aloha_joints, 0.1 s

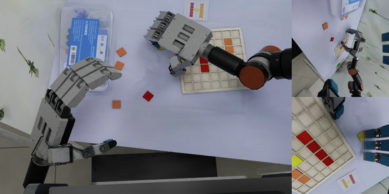R joints -33 86 145 60 -68 -39 -43, 475 -64 27, 7 -23 -97, -95 -31 0, 76, tips -102 -52 143, -123 -146 145, -95 -162 142, -68 -178 139. L joints -38 -111 -82 111 -131 -68 -63, 241 126 185, 16 -77 -62, 97 0 26, 141, tips -105 37 147, -155 202 129, -125 219 128, -94 233 128. Camera 85 36 907, 28 -1 -96, -4 -100 0
[-0.659, -1.946, -1.438, 1.945, -2.280, -1.181, -1.093, 0.98, -0.105, 0.037, 0.147, -0.155, 0.202, 0.129, -0.125, 0.219, 0.128, -0.094, 0.233, 0.128, -0.582, 1.495, 2.530, 1.045, -1.182, -0.679, -0.758, 0.54, -0.102, -0.052, 0.143, -0.123, -0.146, 0.145, -0.095, -0.162, 0.142, -0.068, -0.178, 0.139]

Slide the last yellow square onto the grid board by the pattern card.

[-0.659, -1.946, -1.438, 1.945, -2.280, -1.181, -1.093, 0.98, -0.105, 0.037, 0.147, -0.155, 0.202, 0.129, -0.125, 0.218, 0.128, -0.094, 0.234, 0.127, -0.574, 1.466, 2.534, 1.053, -1.212, -0.672, -0.734, 0.56, -0.101, -0.053, 0.143, -0.123, -0.146, 0.145, -0.095, -0.162, 0.142, -0.067, -0.178, 0.139]
